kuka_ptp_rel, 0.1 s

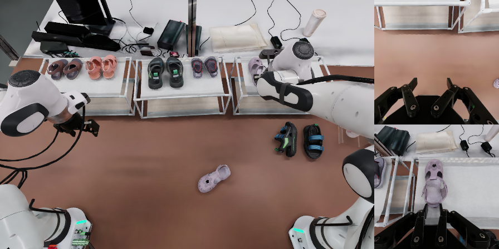R joints 59 18 -44 -117 15 152 4, 655 -338 220, 40 3 -92, 8 -100 0, 37. L joints -49 -40 32 -155 22 117 -35, 335 438 253, 0 0 -100, 4 -100 0, 83. Camera 6 6 1012, 46 2 -89, 3 -100 0

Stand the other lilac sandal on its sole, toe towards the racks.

R: PTP_REL {A1 1.00, A2 -0.99, A3 -0.84, A4 -0.94, A5 -0.79, A6 0.01, A7 0.56}
R: GRIP(42.2)
L: GRIP(83.9)
